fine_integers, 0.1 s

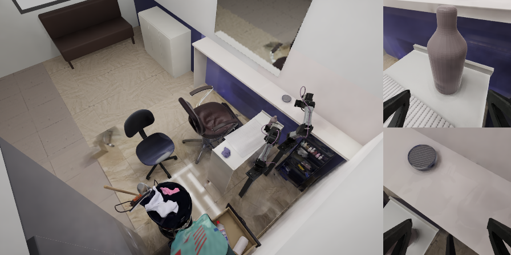R 158 -459 592, 37 -53 -76, -82 -57 -1, 88. L 216 -212 371, 47 -83 -30, -87 -50 0, 89. Camera -263 1209 2139, 45 -35 -82, -61 -79 0
15835,-45897,59237,23765,-12476,8791,8849,21612,-21210,37094,18576,-10796,13576,8916

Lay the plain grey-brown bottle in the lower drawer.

15834,-45895,59239,23752,-12470,8809,8957,21844,-21475,36873,18621,-10814,13552,8922
